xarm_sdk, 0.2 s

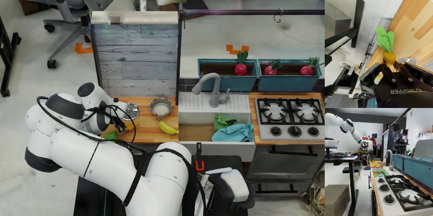R 517 193 35, 17 -32 -93, 87 50 -1, 27. Camera -485 -23 1508, 60 3 -80, 5 -100 0
arm.set_servo_cartesian([516.9, 192.5, 35.1, -179.1, 20.9, 120.2])
arm.set_gripper_position(266)

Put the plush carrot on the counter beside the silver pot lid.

arm.set_servo_cartesian([528.8, 205.5, 22.9, -180.2, 20.3, 119.8])
arm.set_gripper_position(3)
